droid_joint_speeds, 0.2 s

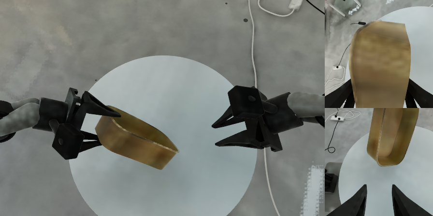R joints -50 72 -57 -111 40 3 -63, 431 -112 224, -12 78 -62, 99 9 -9, 33. L joints -40 63 -50 -99 11 -40 -53, 456 99 200, -4 -83 -56, -75 40 -53, 56. Torso joints 520. Base. Camera 298 -16 709, 36 2 -93, -1 -100 -3

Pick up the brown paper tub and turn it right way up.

[0.00, 0.00, 0.00, 0.00, 0.00, 0.00, 0.00, 0.63, -0.01, -0.14, 0.12, -0.09, -0.69, -0.18, 0.27, 0.40, 0.000, 0.000, 0.000, 0.00]
